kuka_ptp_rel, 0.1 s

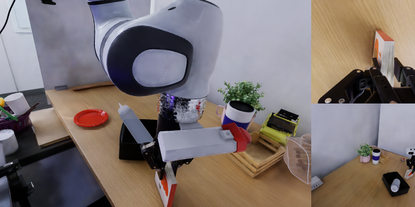R joints -10 24 -3 -138 6 162 -81, 472 -113 80, 0 0 -100, -89 46 0, 28. Camera 246 -275 399, 63 63 -45, 74 -67 9

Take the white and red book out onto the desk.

PTP_REL {A1 -0.04, A2 -0.34, A3 -0.02, A4 -0.08, A5 -0.04, A6 -0.29, A7 -0.06}
GRIP(68.9)
